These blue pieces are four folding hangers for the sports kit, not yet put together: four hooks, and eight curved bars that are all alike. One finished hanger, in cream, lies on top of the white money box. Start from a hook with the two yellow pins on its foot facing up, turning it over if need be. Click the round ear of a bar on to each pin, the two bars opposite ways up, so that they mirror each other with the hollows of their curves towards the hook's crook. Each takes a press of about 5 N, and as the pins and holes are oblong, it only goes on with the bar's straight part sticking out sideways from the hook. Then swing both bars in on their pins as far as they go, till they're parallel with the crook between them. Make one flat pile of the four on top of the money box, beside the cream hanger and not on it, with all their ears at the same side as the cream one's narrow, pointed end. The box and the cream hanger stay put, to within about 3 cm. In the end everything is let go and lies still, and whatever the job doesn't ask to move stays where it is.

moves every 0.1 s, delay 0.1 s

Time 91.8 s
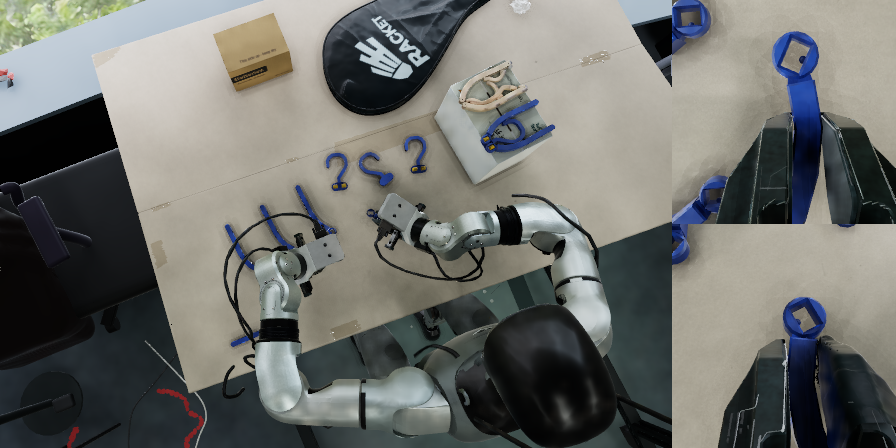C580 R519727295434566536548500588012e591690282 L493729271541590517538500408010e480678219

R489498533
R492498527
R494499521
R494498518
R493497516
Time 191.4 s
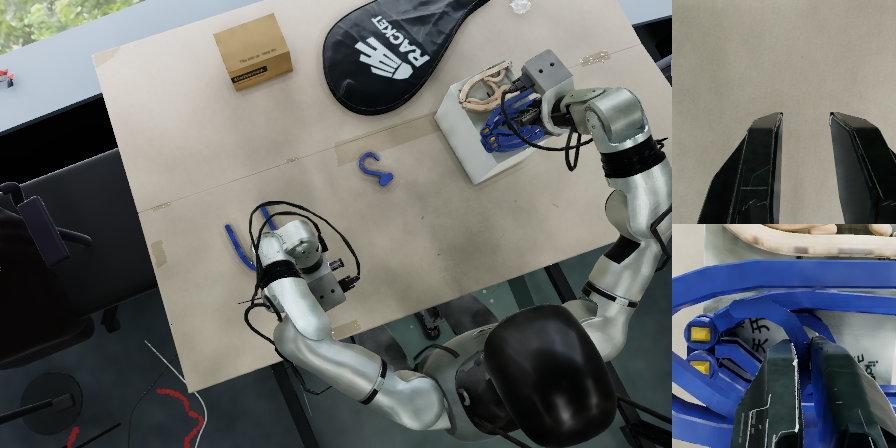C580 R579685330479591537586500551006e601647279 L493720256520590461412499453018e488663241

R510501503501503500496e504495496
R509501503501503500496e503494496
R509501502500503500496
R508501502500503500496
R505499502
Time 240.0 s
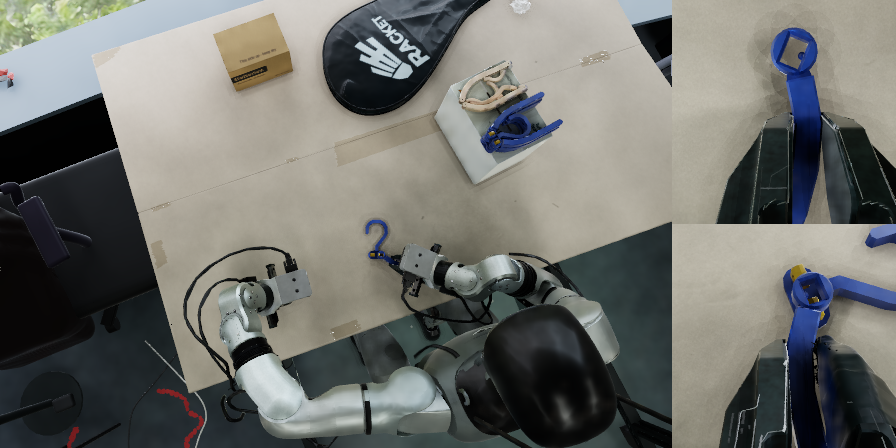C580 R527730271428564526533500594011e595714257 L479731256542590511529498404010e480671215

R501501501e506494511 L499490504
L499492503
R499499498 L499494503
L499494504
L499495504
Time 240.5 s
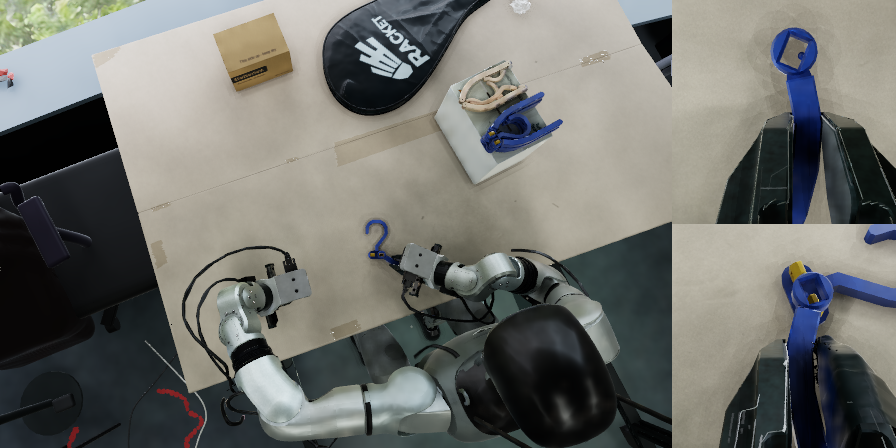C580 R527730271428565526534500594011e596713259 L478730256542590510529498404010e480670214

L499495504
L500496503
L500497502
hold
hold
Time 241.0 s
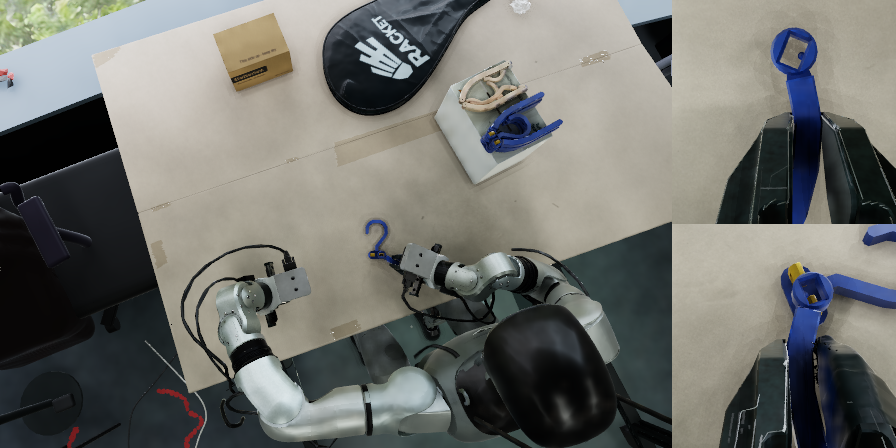C580 R527730271428564526534500594011e596713260 L478728257542590512529500404010e480670214

hold
R500502501
R501503502
R500504502
R500504502
R500505502
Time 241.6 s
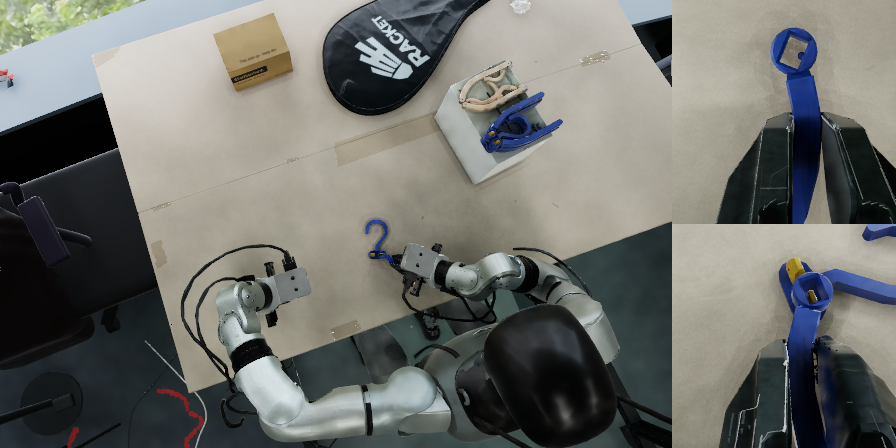C580 R527730271428564526534500594011e597713260 L478728257542590512529500404010e480670214

R501506501
R501507501
R500508501
R501509501
R502510500
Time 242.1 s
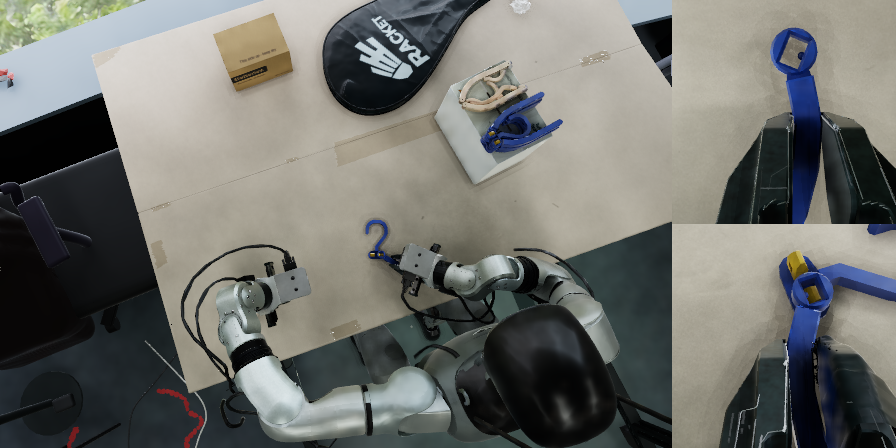C580 R527732272428564526533500594011e598712260 L478728257542590512529500404010e480670214

R503509500
R505511499
R506513498499501497491
R505512498
R505512498499500497491
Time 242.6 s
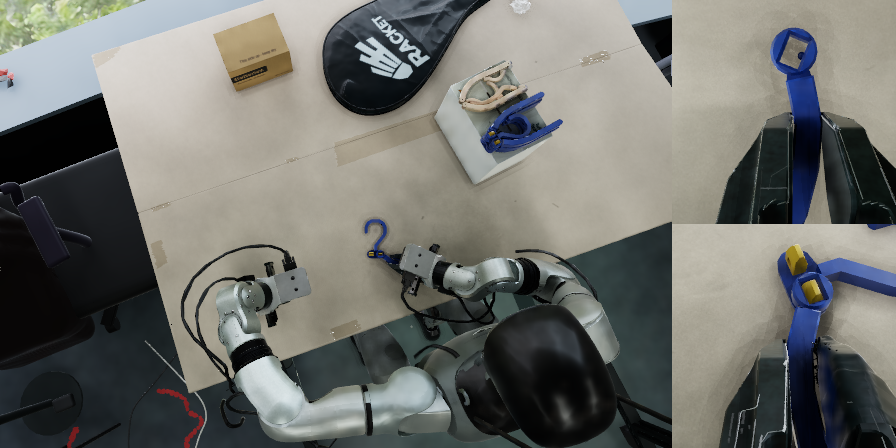C580 R527733272426562527535500594011e600712260 L478728257542590512529500404010e480670214

R505511498498500497491
R506510498498500496490
R506510498498500496490
R506510497498500496490
R506510498499500496490
R506510498499500496490
R506510498498500496490
R506510497498500496490
R506510497498500496490
R506510498499500496490
R506510498499500496490
R506510498498500496490
R504504498498500496490 L512497508500498500491
R502499499498500496490 L524494516
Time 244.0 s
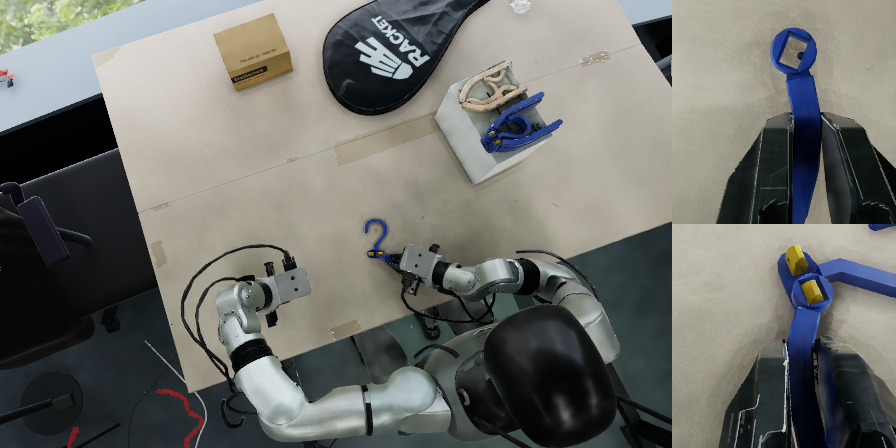C580 R527734272426561528535500594011e600712260 L479728257542590513530500404010e480670214

R503499499499500496490 L522495514
R503500499499500497514 L524498514499498500491
R502501500500500499509 L527499517499497500491
R501501500500500500507 L534498522500496500491
L536501523500496500491
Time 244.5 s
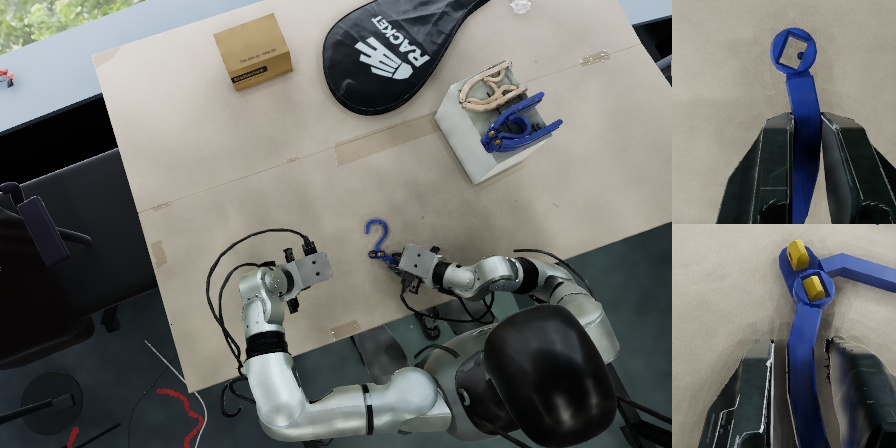C580 R527733272428565526534499594020e599712260 L489726264542590514533500406010e480668216

L537503523500496500491
L536504523500497500491
L524502515
R500496500 L523504515500498501491
R500492500 L527507519500497501491
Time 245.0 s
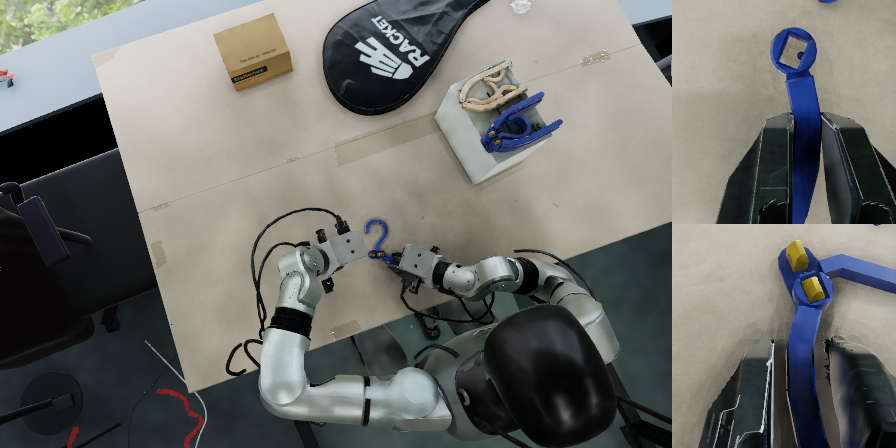C580 R527733272428564527534499594020e599713260 L503727272542590516537499407010e480670222

R501492500 L529507519
R499486499 L515503511
R499480500 L504500505
R508480500499496497528 L501498503e500505500
R519485499498492494528e505486522 L502498503
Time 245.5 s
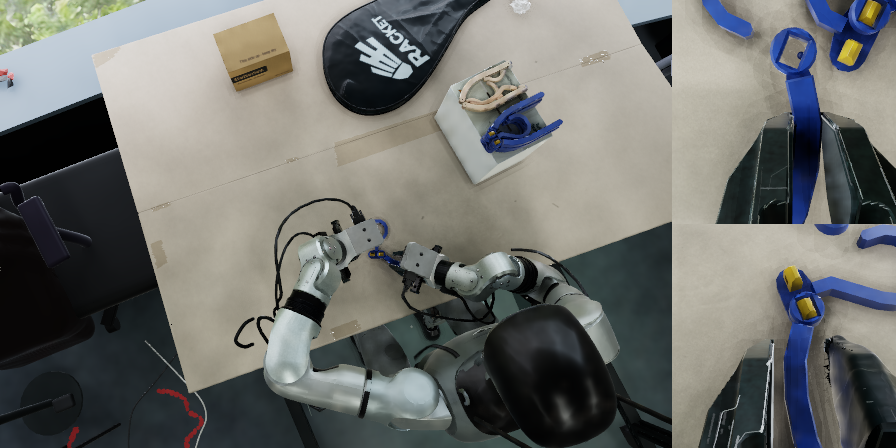C580 R528728272428564527535499594026e596712260 L510729277541590516541498409010e481673229

R526490499498490492540e519479529 L502498503
R524494496496490492531 L502498504502501501491
R517495492495491495518 L501500502
R511496496497494497505
R510498498498495497500e515484512
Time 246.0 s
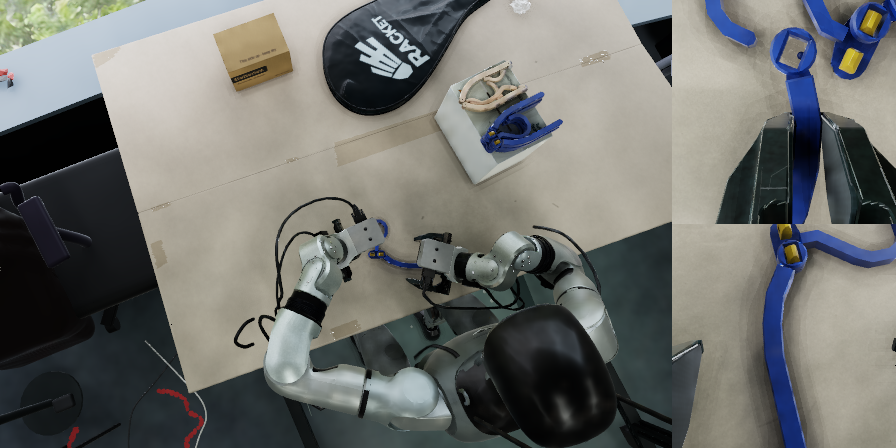C580 R537724272433572517523498597076e601706268 L511729278541590517541499409010e481674229

R509500500499496497500e516482512
R510501501499497497500
R506501498498497499500
R507501501499497498500
R508501503500497498500e512485506
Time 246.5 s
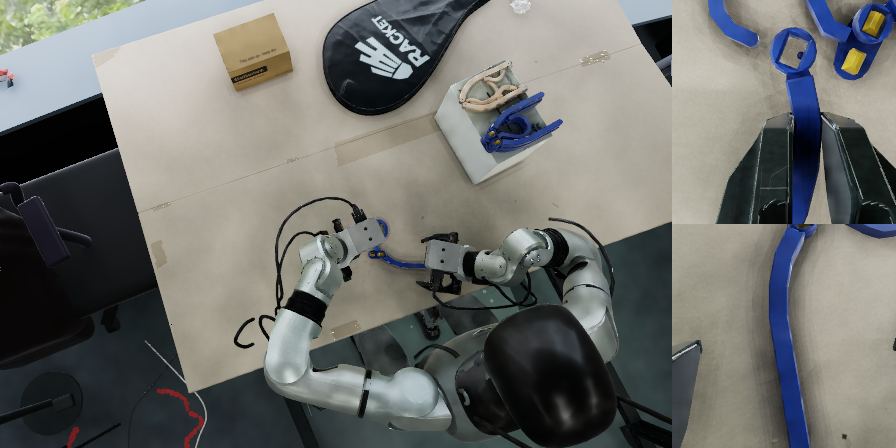C580 R541725270435575511516500599077e606701271 L511729278541590517541499409010e481674229

R509501504500498497500e513483507
R504500503
hold
R500499502
R500499503
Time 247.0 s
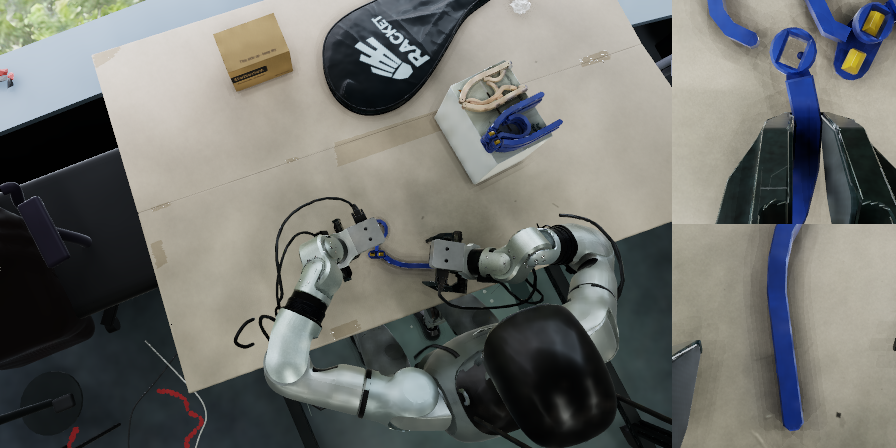C580 R543725270437577508513500599077e609697273 L511729278541590517541499409010e481674229

R500499503
R500499503
R500499503
R500499502
hold
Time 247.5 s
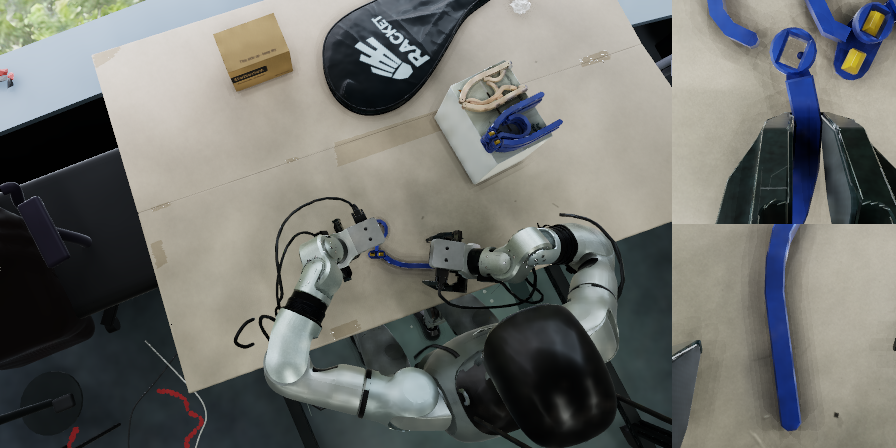C580 R543725271437577509513500599077e609697273 L511729278541590517541499409010e481674228

hold
hold
L502501494500502500491
L504501490
L503501490
L503501492500502500491
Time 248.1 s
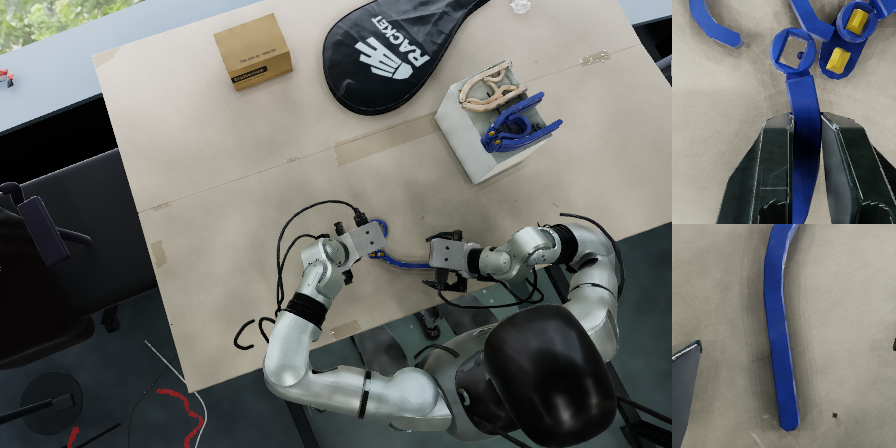C580 R543725271437577509513500599077e609697273 L511729276541590517539499408010e481674227

L503501492
L503501491
L503501491500501500491
L502502493
L502502494
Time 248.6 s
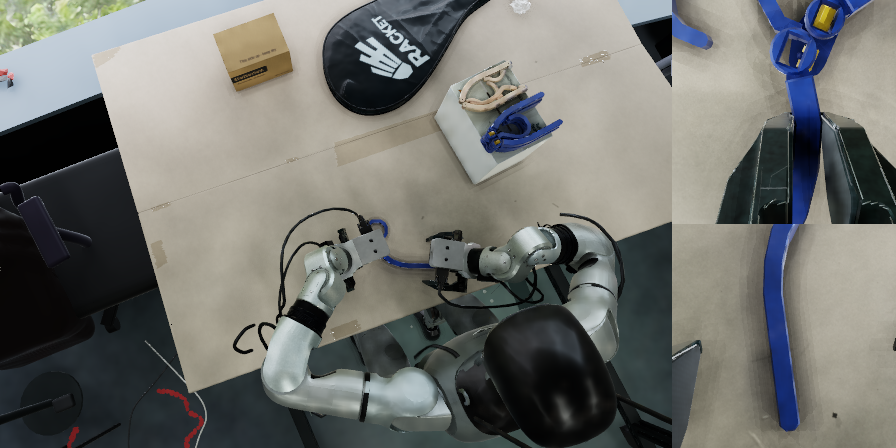C580 R543725271437577509513500599077e609697273 L513730273540590516537500407010e481673225

L501503496
L500504497
L500503498
L500503498
L500502498
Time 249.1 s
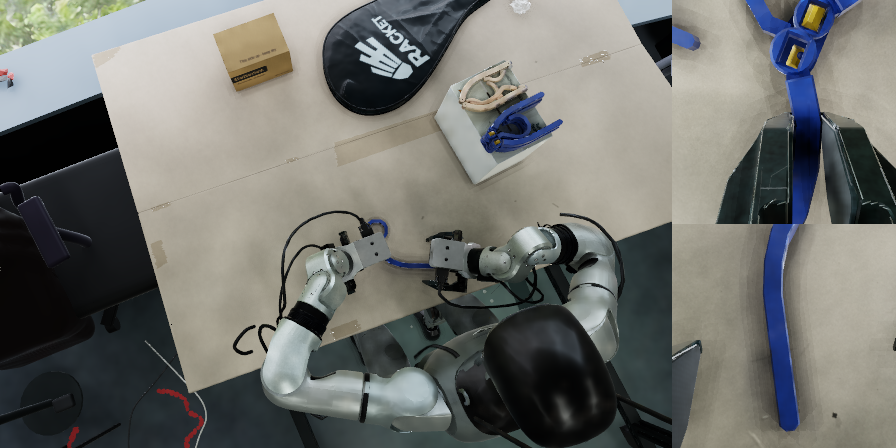C580 R543725271437577509513500599077e609697273 L513730272541590516536501407010e481674225

L500502498
L500502498
L500502498
L500501499
hold
hold
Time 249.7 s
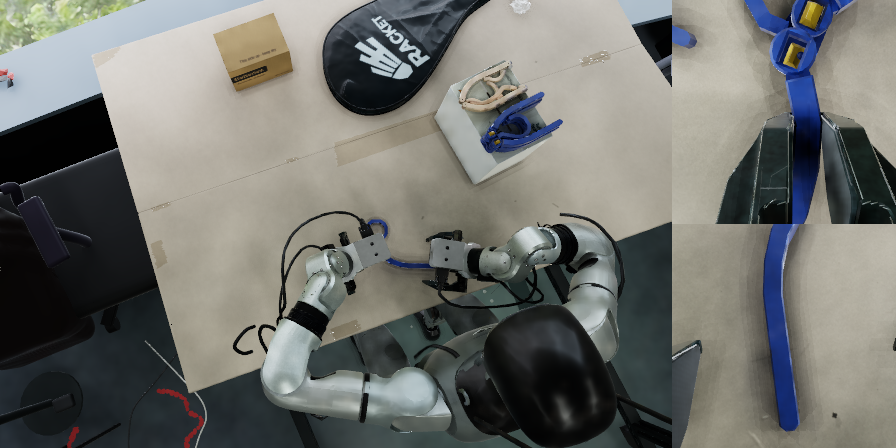C580 R543725271437577509514500599077e609697273 L513731272541590516537500407010e481674225

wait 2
L500501500
L500503499
L499504499
L499505500
L499505501
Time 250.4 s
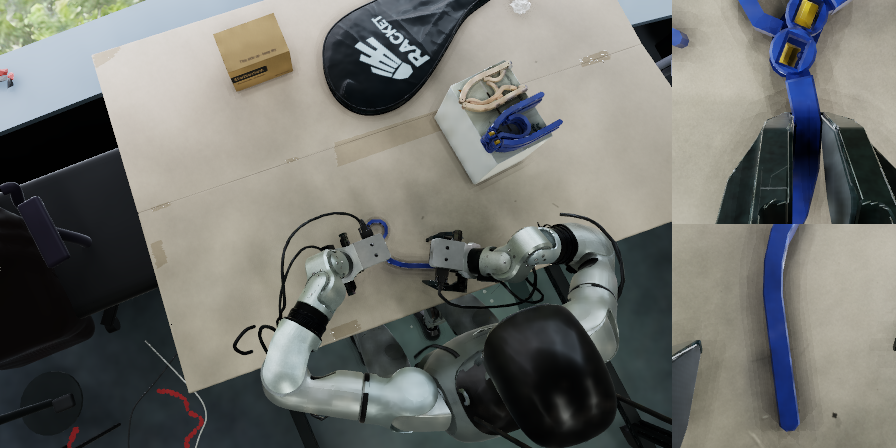C580 R543725271437577509514500599077e609697273 L513732271541590515537499407010e481674225

L499505501
L498506500
L498507501
L498508500
L497510499
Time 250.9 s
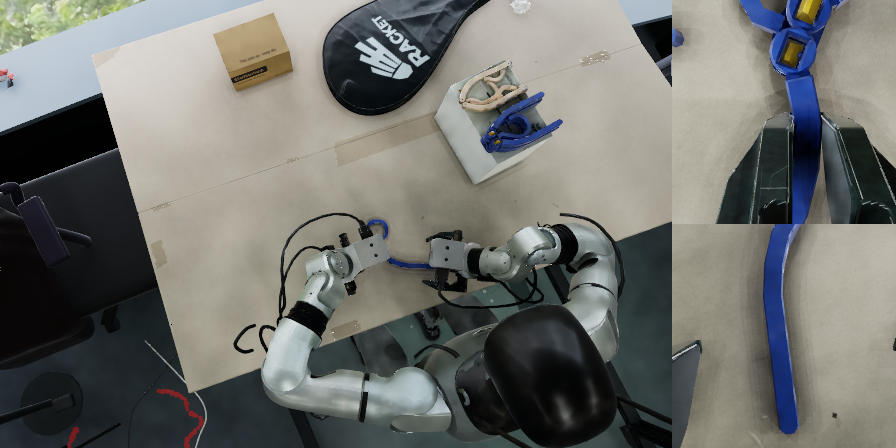C580 R543725271437577509514500599077e609697273 L514733272542589516537499407010e481675225

L497508498
L496508497
L495510495
L495510495
L495509495
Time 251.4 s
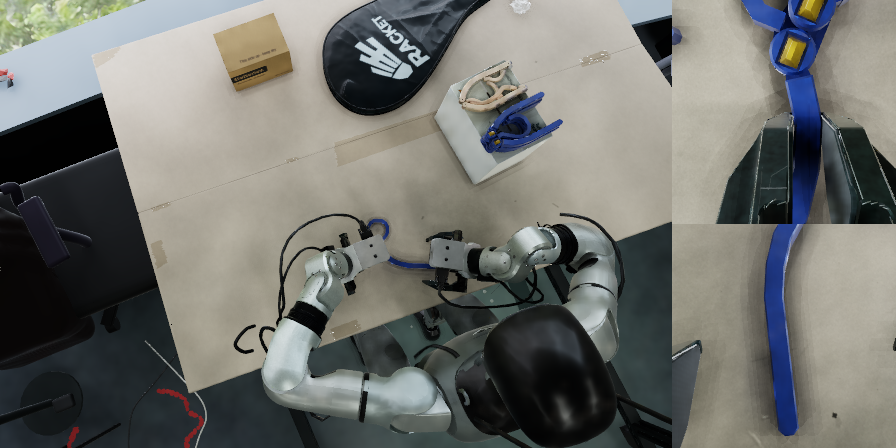C580 R543725271437577509514500599077e609697273 L514734272543589517536501407010e481676225

L496509495498499502491
L495509495498499502491
L495509495498499502491
L495509495498499503491
L495509495497499503491
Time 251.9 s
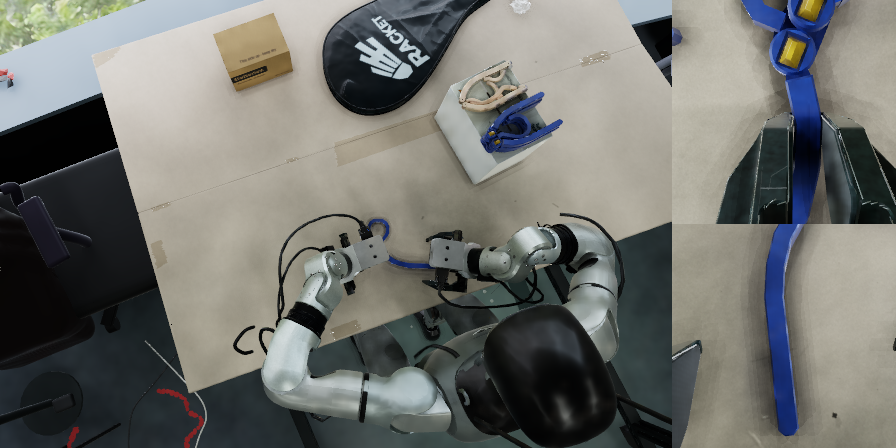C580 R543725271437577509514500599077e609697273 L514734272544588517535501406010e481676225

L495509495497499503491
L496509495497499502491
L496509495498499502491
L496509495498499502491
L496509495498499503491
L495509495497498503491
L497504496497498503491
L498499498497498502491
L498490498498498502491
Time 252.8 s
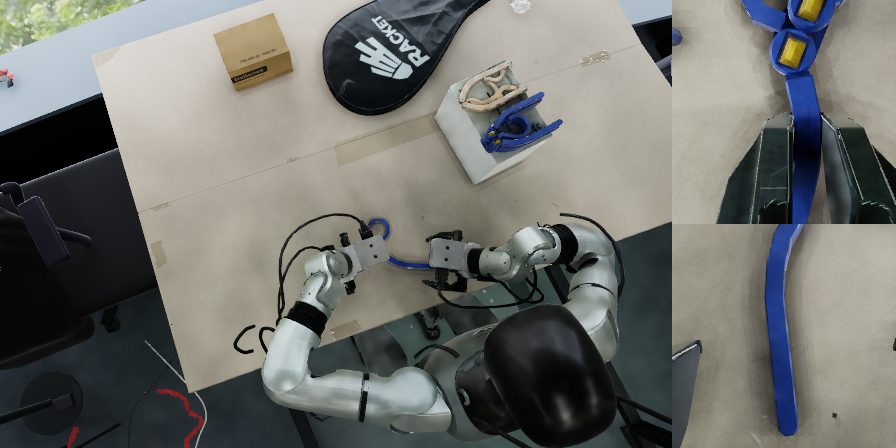C580 R543725271437577509514500599077e609697273 L514734272543589517535501406010e481675225

L498482498
L500467499
L501456501
L501469500
L502486498
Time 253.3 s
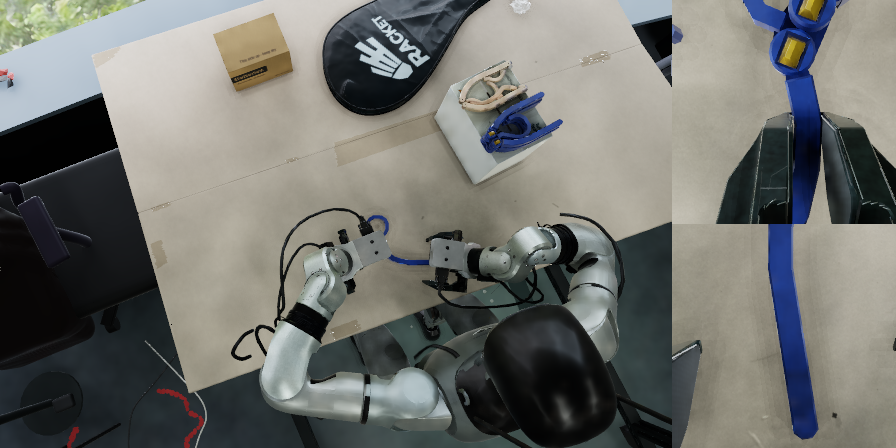C580 R543725271437577509514500599077e609697273 L513724272541590517537501407010e480671224

L501497499
L500497500
L499498501
L499498501
L499498501
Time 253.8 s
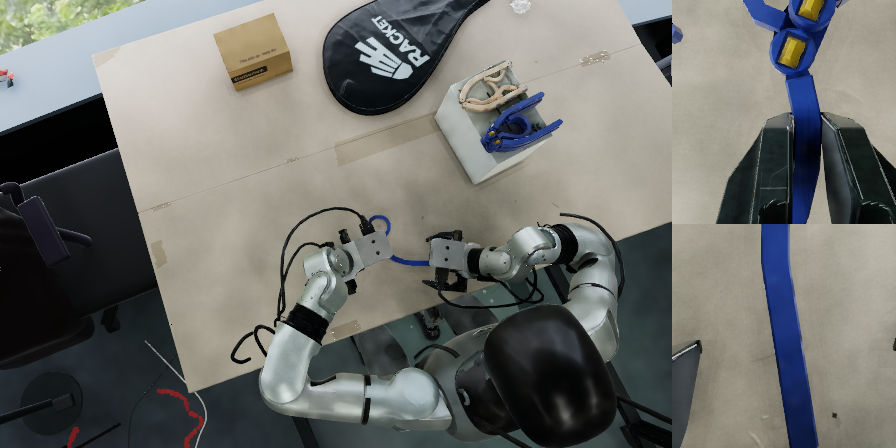C580 R543725271437577509514500599077e609697273 L513722272541590516536500407010e480670223

hold
hold
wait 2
R500501510
R500503520
R501503524
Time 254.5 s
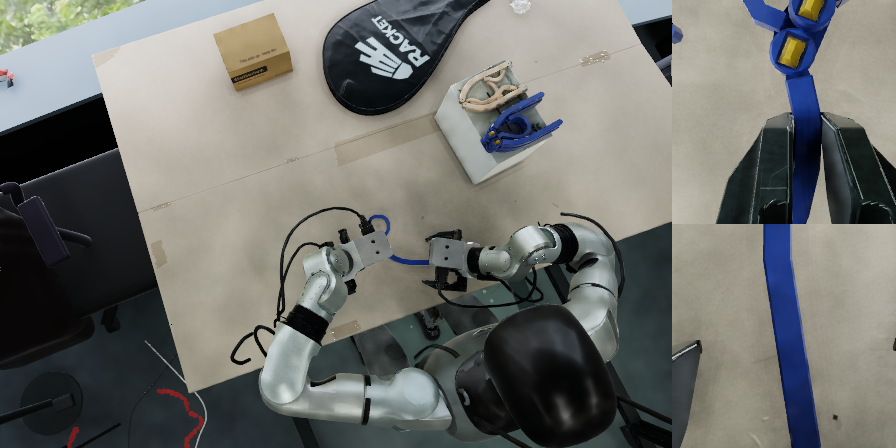C580 R543725272436577507513501599077e610696273 L513722272541590516537500407010e480669223

R502502520e506490503
R504501519e510487502 L499500501500505500491
R504500519501500502500 L499500502500510500491
R504500524500500503500 L498501504500516501491
R503500530501501504500 L497502504499519501491
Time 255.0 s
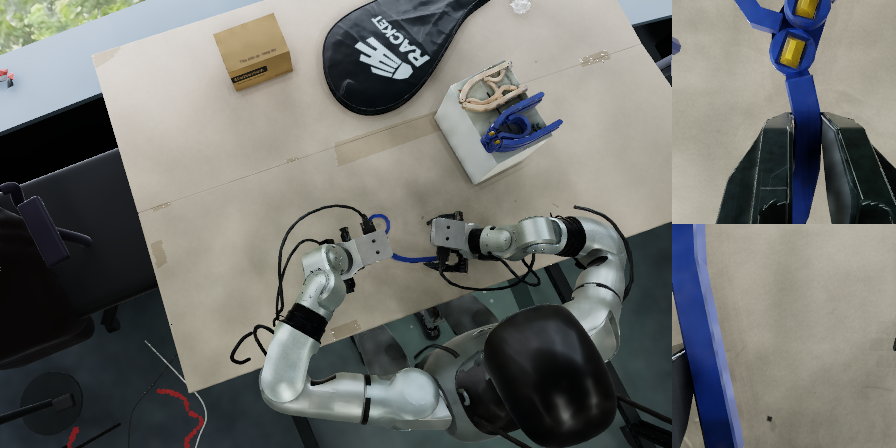C580 R545726280436577507513501599077e612692274 L513721272543590513530500405010e481670224

R501500534501501503500 L497502504500522501491
R498499535502500504500 L496502504500522501491
R495499536502500503500 L497502504500522501491
R492499536502501503500 L497502504500522500491
R488499534502501503500 L497502504500522500491
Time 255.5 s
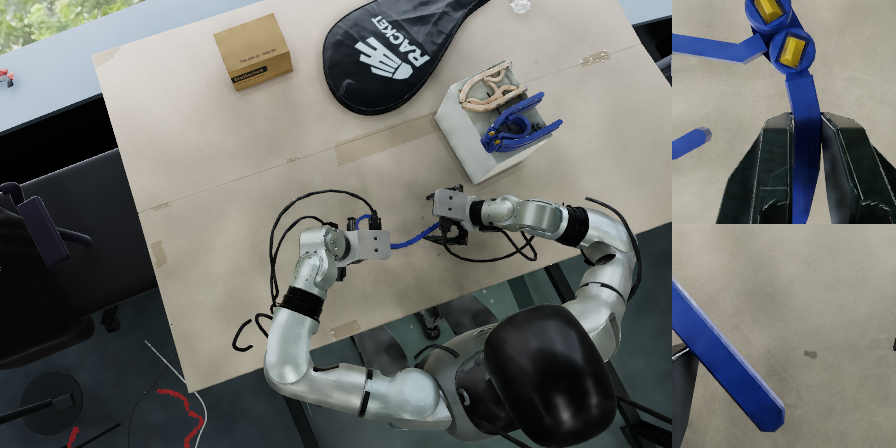C580 R544726294433574508514502599077e613689275 L513721274544590499498500400010e482672230

R484500533502500503500 L497502504500522501491
R484500530502500503500 L497501505500521501491
R484500528502501503500 L497501504500521501491
R482499524501501503500 L499501504500522500491
R480498523502501503500 L499500504500522501491
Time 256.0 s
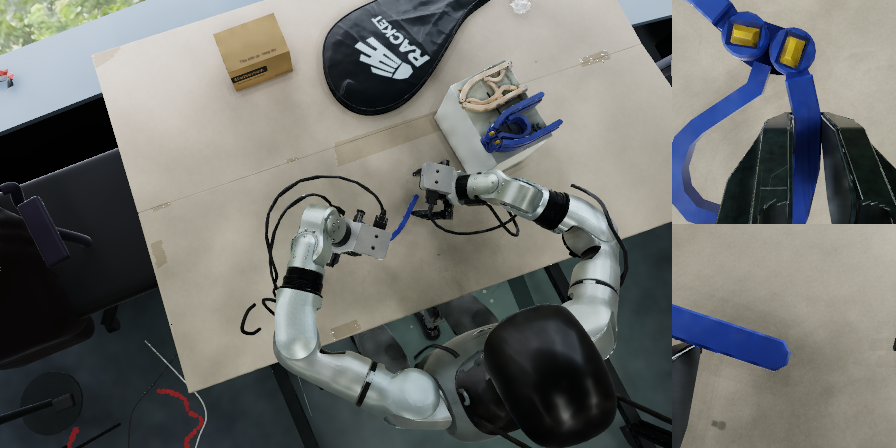C580 R537726306430570509514502599077e606689279 L512722276542590485466500406010e485675238

R477498522502501503500 L499500505500522501491e514497522
R475498520502500503500 L499499505501521500491e516493522
R481497514502500503500 L500500502500514499491
R484498511 L500502499498511499491
R483497507502500502500 L501501500499510499491
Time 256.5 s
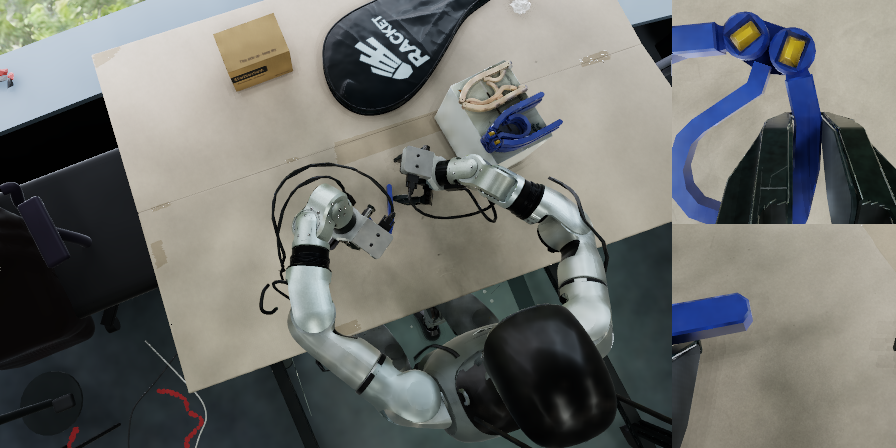C580 R528727313427568510515502599077e596689282 L512721278535590474441500420010e491674246

R479495505 L502500502499511499491
R484496506 L500501501499509499491
R490496505 L500501500499505500491
R491496503501499501500 L499501500500503500491
R491495502 L500501501500503500491
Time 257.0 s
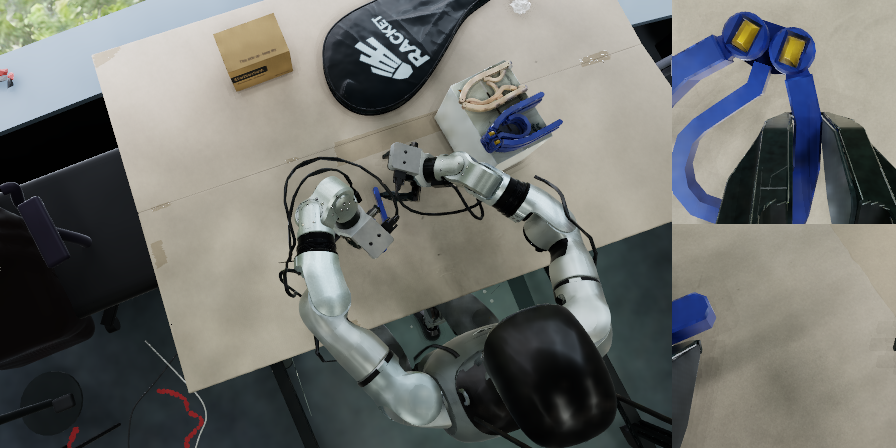C580 R523727315426567510515502599077e590689282 L513722278531590468430499429010e496672251

R488495501 L501500502500504500491
R488495500502499502500 L501499502500505500491
R488495501 L499499502500504500491
R490495501 L498500502500503500491
R493495502 L498500502
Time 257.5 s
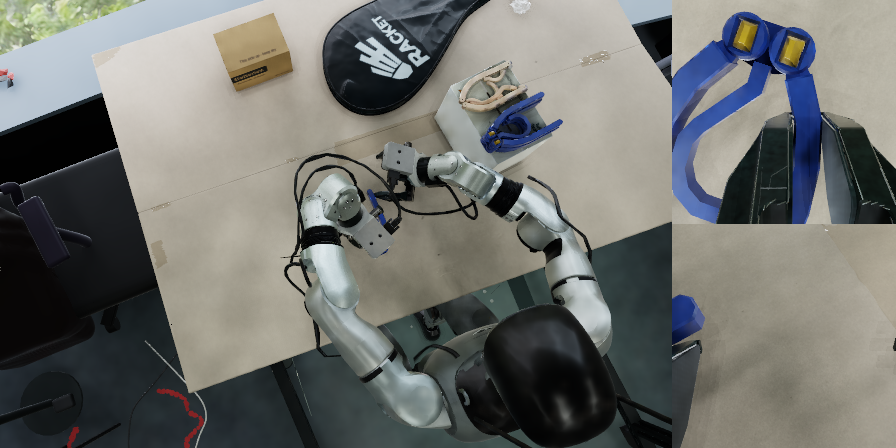C580 R519727315425566510515503599077e587689282 L514722278529589466425499434010e498671253

R495495501 L498500501
R495495500 L498499502
R496495500 L498499502
R496495500 L499499502
R497496500
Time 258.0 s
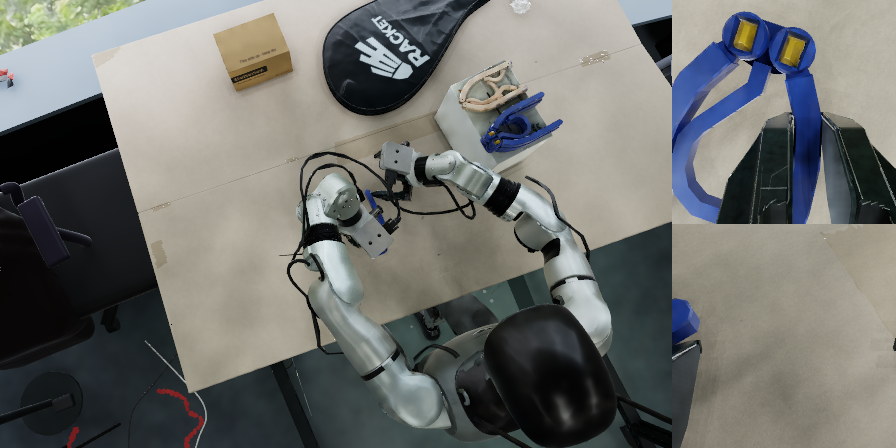C580 R518727315425565510515502599077e586689282 L513722278529589465425499434010e500671254

R498497500
R498498499
hold
hold
hold
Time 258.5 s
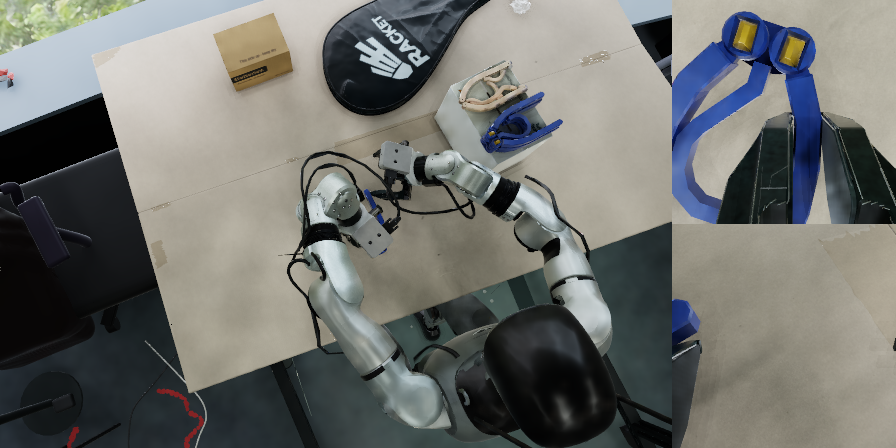C580 R518726316425565511515501599077e587688282 L513722279529589466425499434010e500670254

hold
R505499502
R511498505
R521494509 L505507492500506500491
R528493513 L509514484500512500491
R522496509 L507520479499518502491
R510499504 L505522480498520502491
R503501501 L501522488499514502491
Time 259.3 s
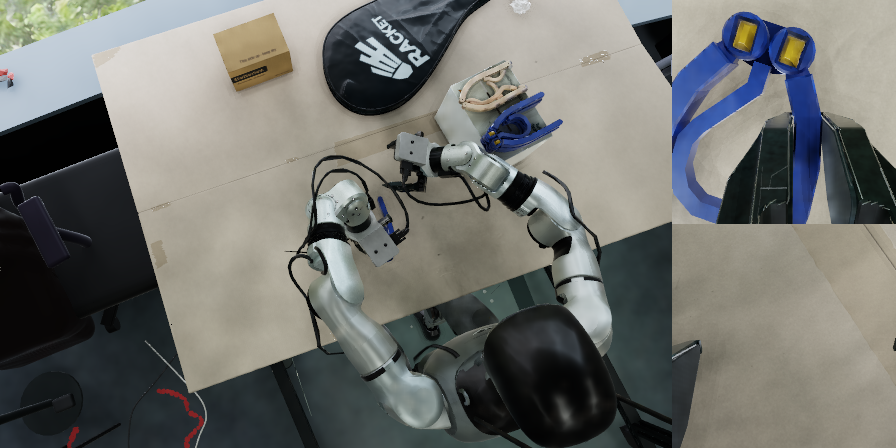C580 R525723319425565511513499599077e591686283 L517725275525590464417501445010e500669254

R504502502 L499523492499507502491
R504502502 L496518497
R504501502 L497514499
R503501502 L497510499
R503501501 L497508498
